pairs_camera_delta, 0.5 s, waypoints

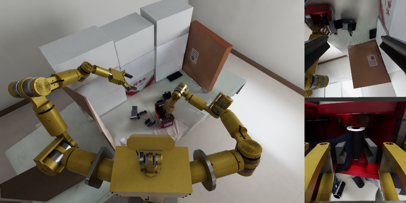R 103 111 1377, -15 40 90, 32 88 -34, 28. L -129 -132 1150, 58 14 80, -34 -86 39, 90. Camera 1255, -1 -56 -83

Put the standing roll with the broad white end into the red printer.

R: position x=-1 y=+4 z=+2 rotation rx=-4.2 ry=+0.3 rz=-0.3 grip=-4 | L: position x=+0 y=+0 z=+0 grip=+1
